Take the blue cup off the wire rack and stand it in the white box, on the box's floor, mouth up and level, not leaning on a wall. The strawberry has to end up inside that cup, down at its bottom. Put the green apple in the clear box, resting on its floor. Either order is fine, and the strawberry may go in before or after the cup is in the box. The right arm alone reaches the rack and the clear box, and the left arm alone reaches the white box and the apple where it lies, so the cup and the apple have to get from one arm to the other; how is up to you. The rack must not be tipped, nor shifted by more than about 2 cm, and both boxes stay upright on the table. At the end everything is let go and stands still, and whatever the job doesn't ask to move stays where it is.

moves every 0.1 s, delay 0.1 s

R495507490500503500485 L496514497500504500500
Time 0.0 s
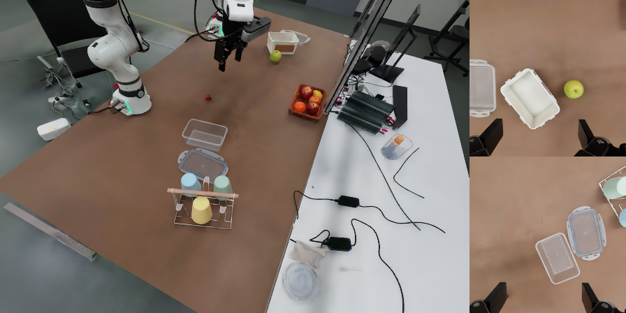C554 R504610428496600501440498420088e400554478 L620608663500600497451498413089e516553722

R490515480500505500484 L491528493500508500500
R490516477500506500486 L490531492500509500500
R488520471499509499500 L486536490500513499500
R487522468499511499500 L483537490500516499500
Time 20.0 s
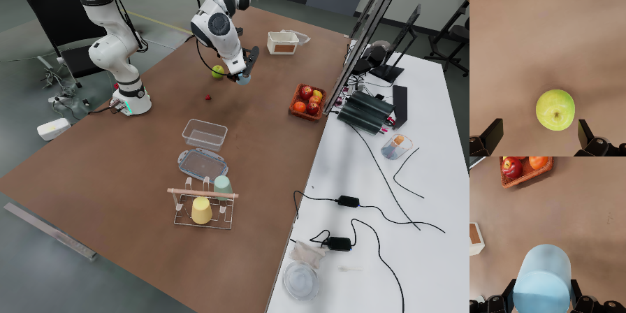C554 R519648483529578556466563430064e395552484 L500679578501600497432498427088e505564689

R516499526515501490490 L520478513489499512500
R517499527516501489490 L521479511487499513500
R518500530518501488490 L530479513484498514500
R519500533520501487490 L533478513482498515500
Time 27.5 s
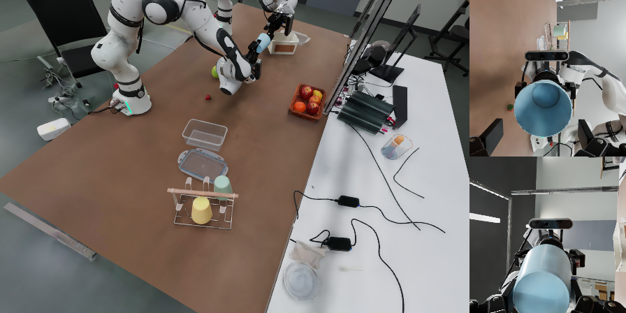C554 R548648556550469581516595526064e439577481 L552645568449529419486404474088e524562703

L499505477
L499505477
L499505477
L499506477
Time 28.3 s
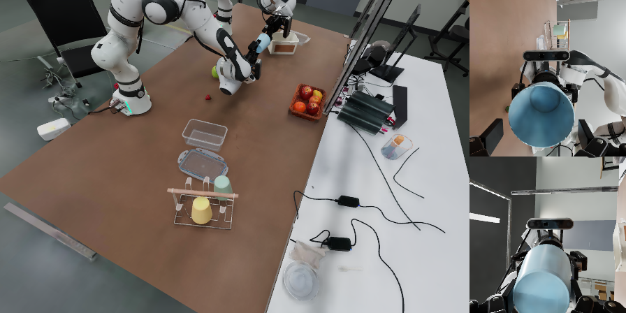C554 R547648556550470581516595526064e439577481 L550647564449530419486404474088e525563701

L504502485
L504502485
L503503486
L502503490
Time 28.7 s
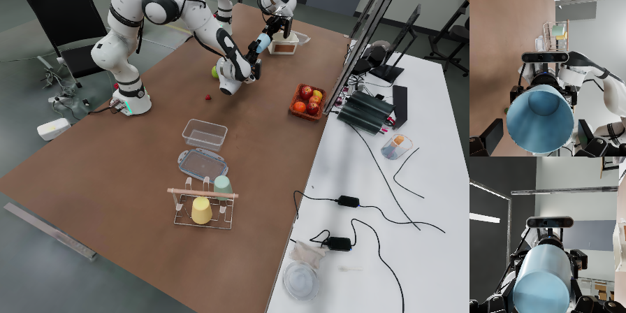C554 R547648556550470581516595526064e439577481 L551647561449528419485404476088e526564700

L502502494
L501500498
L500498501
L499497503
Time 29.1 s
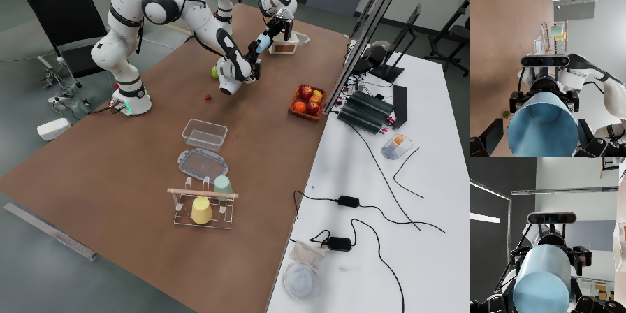C554 R547648556550470581516595526064e439577481 L551648559449527419486404477088e528566698

L499497503
L499498503
L499498503
L499498503
L499498503
L499498503
L499498504
L498499504
L498500504
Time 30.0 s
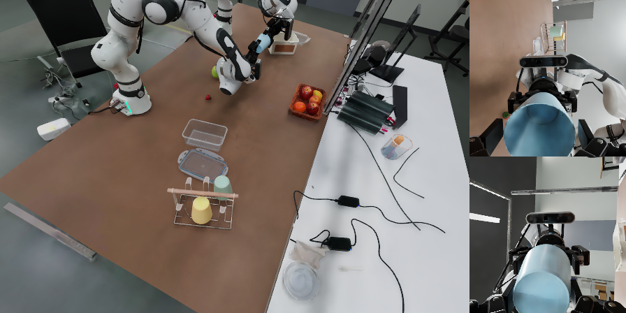C554 R547648556550470581516595526064e439577481 L551647559449527419485404477088e528566698

L498502504
L499502503
L499501503
hold
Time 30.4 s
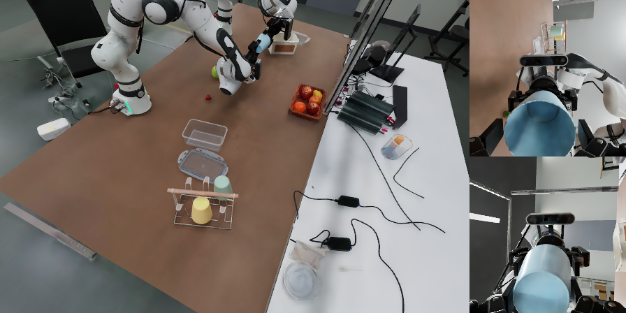C554 R547648556550470581516595526064e439577481 L551647560449528419485404477088e527565698

hold
hold
hold
hold
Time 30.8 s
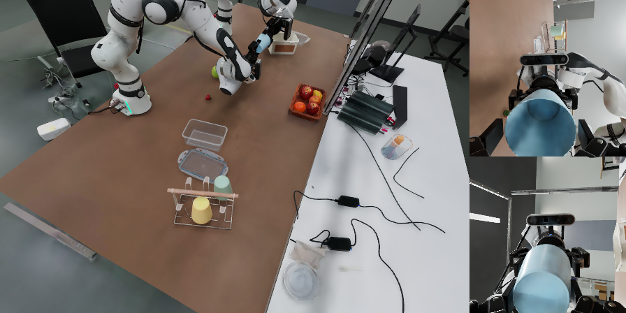C554 R547648556550469581516595526064e439577481 L551647560449528419485404476088e527565699

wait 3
L500500499500500500460
L500500499500500500460
L500500499500500500460
L500501499500500500460
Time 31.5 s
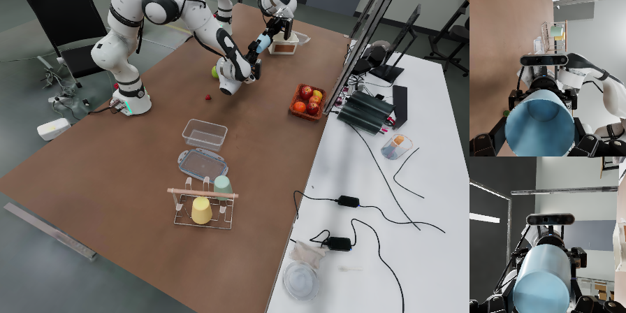C554 R547648556550470581516595526064e439577481 L551647560449528419485404476077e527565699

L500501499500500500460
L500501499500500500460
hold
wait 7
R500500500501500500516
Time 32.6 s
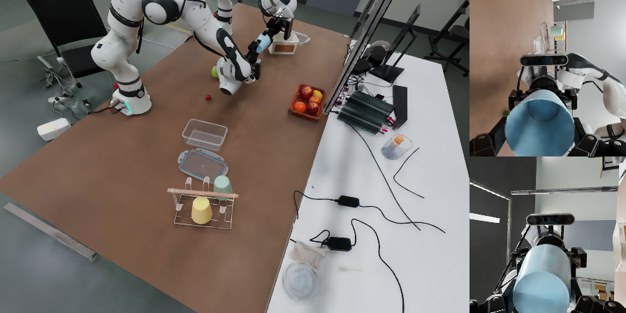C554 R547648556550470581516595526064e439577481 L551647560449528419485404476077e527565699

R500500500501500500516
R500500500500500500516
R500501500500500500511
R501503500
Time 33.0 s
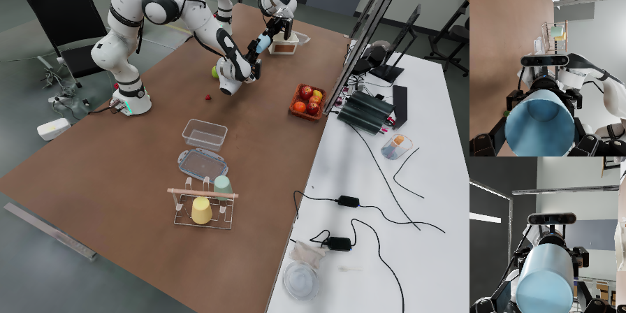C554 R547648556549469581516595527079e439577481 L551647560449528419485404476077e527565699

R501503500
R501503500
R501503500
R501503500
R501503500
R501503500
R501502501
R501502501
R495506491 L505496507
R488509482 L510493514
R479513473494499502500 L517491527501501499490
R471513467489498504500 L522489539503502497490
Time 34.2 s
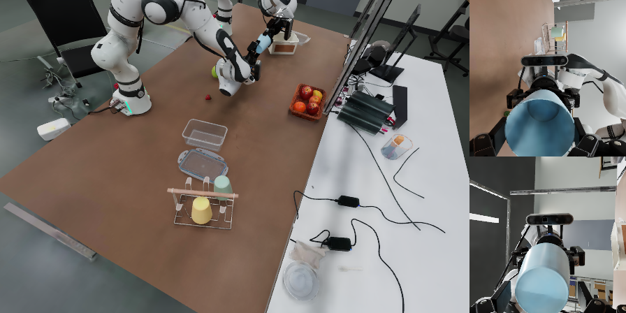C554 R546651553549472582515596524079e438576480 L553647561450528418486404476077e528565700

R474505472490499503500 L517490538503503497490
R473499477487499504500 L514493546506505494490
R472497483484498505500 L511497550509506493490
R472497487484497506500 L510499550510506492490
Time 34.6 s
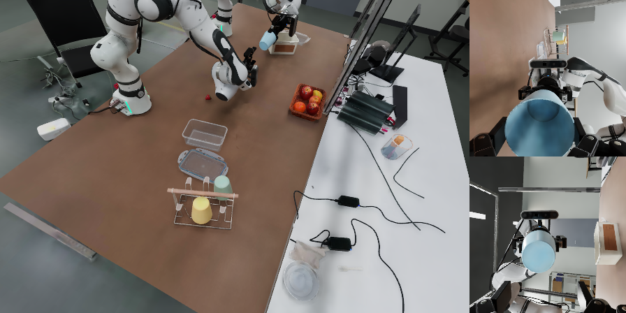C554 R540656545549483586512599513079e434572479 L561646569450532419481405474077e527563703

R471497487483497507500 L512501554511506491490
R470498487482497507500 L512503556512506490490
R472499489484497506500 L510503554512506491490
R472499490483497506500 L511504555513506490490
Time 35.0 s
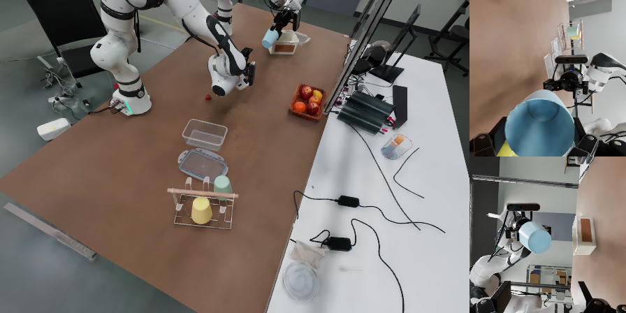C554 R534658541546502589506600495079e426566480 L566647581451543425471410467077e525560707

R471501490481497507500 L512505557514507489490
R474500492483498507500 L509505550513506490490
R473499493482498507500 L510505552513506490490
R470499494481497507500 L511507554514507489490
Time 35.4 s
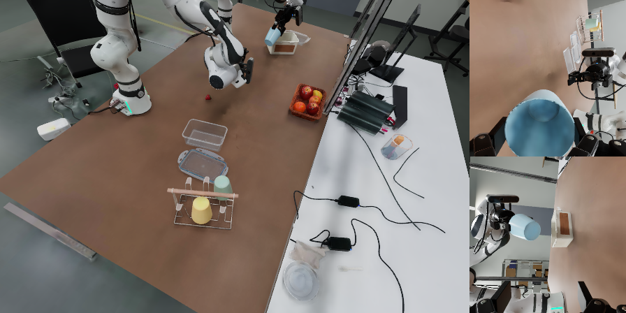C554 R529660538542520588501597477079e418560483 L571650592452556432460418460077e523558710

R474499495484497506500 L508506548512506491490
R473499494483497506500 L510506550513506490490
R471501493481497507500 L511507554514506489490
R476500495485498506500 L508505547513505491490
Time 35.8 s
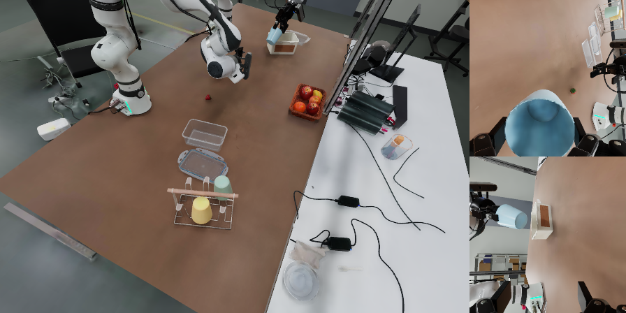C554 R523663535537539584496591459079e410556486 L575653602456568442449427454077e521557713

R474499496484498506500 L510504549513505490490
R471500495481498506500 L512506553515505488490
R475500496485498505500 L509505546513504490490
R474500497483498506500 L511505549513504489490
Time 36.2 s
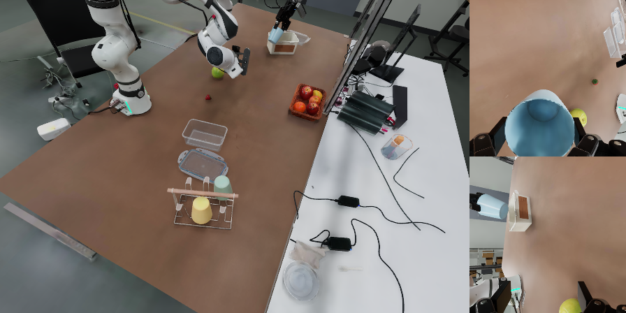C554 R518664533532555577493583444079e404554488 L580655612460578451440438450077e519556715

R472502496481497507500 L513506552514505487490
R476501497484498505500 L511505546512503489490
R475501497484498505500 L513505548513503488490
R472504496482498506500 L516507552514504487490
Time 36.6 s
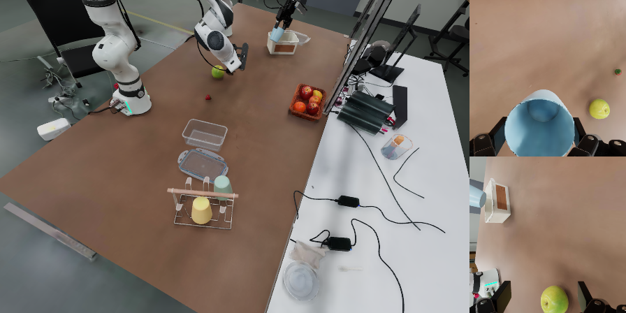C554 R513666531526569568491571431079e398552490 L583657621466586461432449448077e517555717

R475504496485499505500 L513506547512503489490
R474504497484499505500 L515506549512503488490
R473505495482498506500 L517506553513503487490
R475504495484498505500 L514505549512503488490
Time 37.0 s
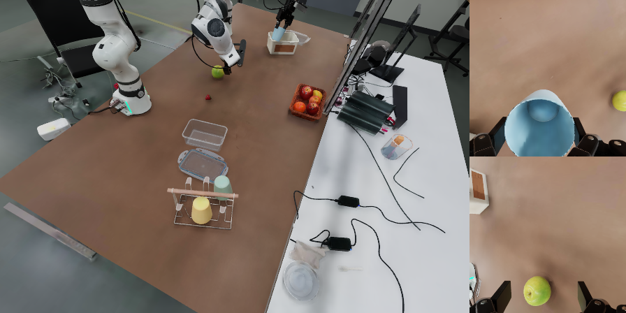C554 R507668529519581555490557419079e394552492 L588660632474592472424462447077e515554719

R475504496484498505500 L515505551512503488490
R474506495483498505500 L517505554513503487490
R475506494484499505500 L516505552512503488490
R474508494483498504500 L517505554512503488490
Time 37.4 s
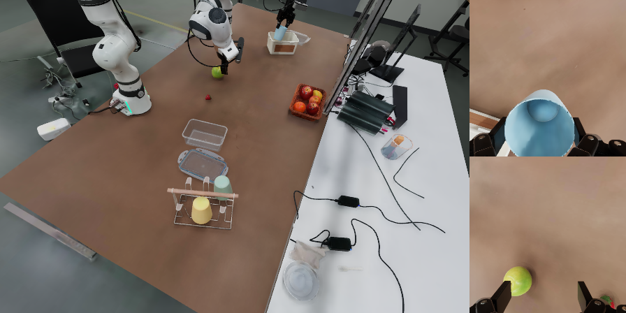C554 R502671527513590541490542410079e391551493 L593663642483597482419476447077e513553720

R473509492482498505500 L518505556512503488490
R474509492483498504500 L517505554511503488490
R473510491483499505500 L517505556511503489490
R472511489482498505500 L517505557511503489490
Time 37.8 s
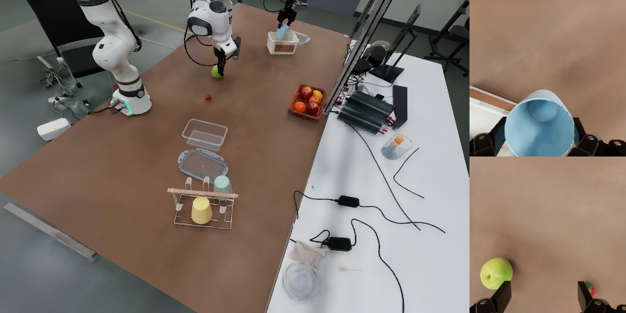C554 R496674526507596525492526404079e390551495 L598666654491599491415488448077e511552722

R472511487483499505500 L516503554510502490490
R468515486484499505500 L516503555507501492490
R464518484484499506500 L517504556505501495490
R465517483485499506500 L516503553504501496490
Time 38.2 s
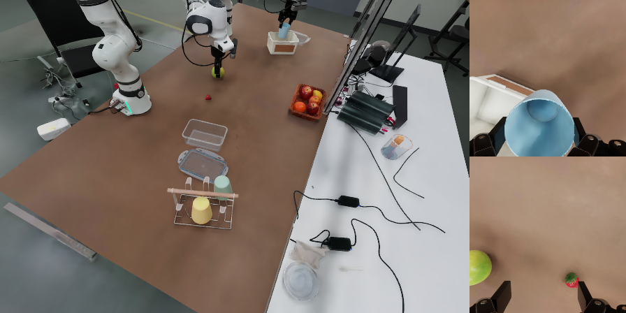C554 R490680524503600509494510401079e389551496 L603669666497600497414496448077e511552724

R464519484489500504500 L514503550503502497490
R467518485493500502500 L511501543503502497490
R469517484496501501500 L508500537503502497490
R474515484497501500500 L506499532503503497490
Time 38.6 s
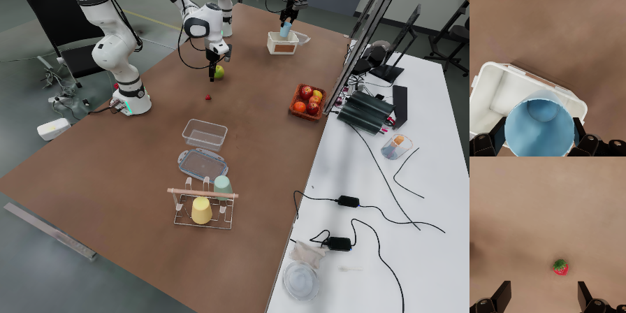C554 R482686522499600502495502400079e389551497 L608671675498600497415497448077e511552726

R478511486497501499500 L504498529503503498490
R482508488 L503498527503503498490
R484506490 L502498525503502498490
R486504491 L502498524503502498490
